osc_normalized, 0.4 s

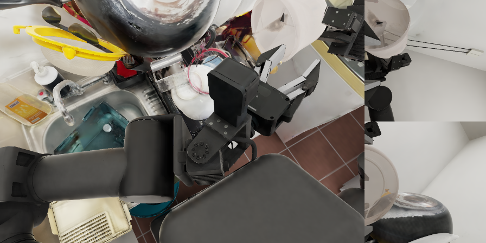R 339 -312 450, 43 82 38, 72 -6 -69, 100. L 247 -216 483, 31 -95 5, -92 -29 28, 49. Camera 159 36 792, 27 -15 -95, -49 -87 0

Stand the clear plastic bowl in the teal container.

[-0.045, -0.020, 0.039, 0.595, -0.068, 0.088, -0.78, 0.000, 0.000, 0.000, 0.000, 0.000, 0.000, 0.15]
